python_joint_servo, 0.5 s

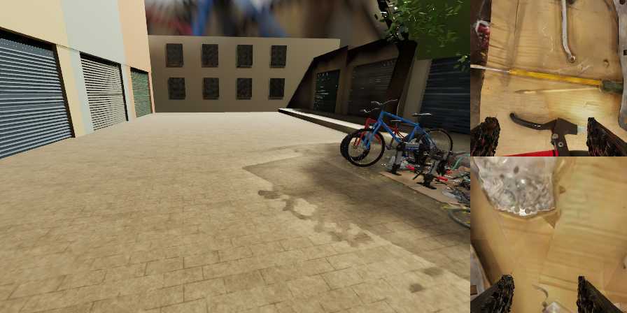R joints 18 112 88 -55 3 25, 394 -110 66, 19 0 -98, -13 -99 -2, 45. L joints -22 89 88 -71 -6 -18, 316 118 198, 30 -2 -95, -7 -100 0, 63. Camera -2946 -2132 1131, 22 93 -28, 97 -23 0
right.servo_j([0.314, 1.959, 1.532, -0.957, 0.057, 0.431])
right.gripper.move(0.045)
left.servo_j([-0.391, 1.558, 1.528, -1.240, -0.097, -0.313])
left.gripper.move(0.063)

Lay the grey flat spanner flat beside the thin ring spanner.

right.servo_j([0.067, 1.739, 1.278, -1.145, 0.006, 0.130])
right.gripper.move(0.046)
left.servo_j([-0.626, 2.012, 1.713, -1.093, -0.147, -0.666])
left.gripper.move(0.062)
